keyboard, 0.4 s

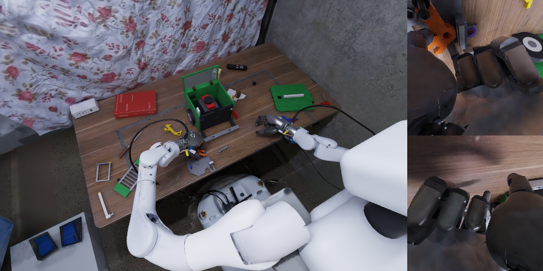R 294 929 596, -51 86 5, -7 1 -100, 39, tips -66 -137 233, -65 -187 232, -25 -142 141, -5 -144 132, 11 -151 128. L -28 929 455, 1 100 1, 29 -1 96, 25, tips -69 147 215, -71 184 219, -35 149 126, -22 154 116, -3 163 109. Camera 963, 0 86 51, 100 0 0

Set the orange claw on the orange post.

R> z3 L> d5 f1 s2 q1 x25
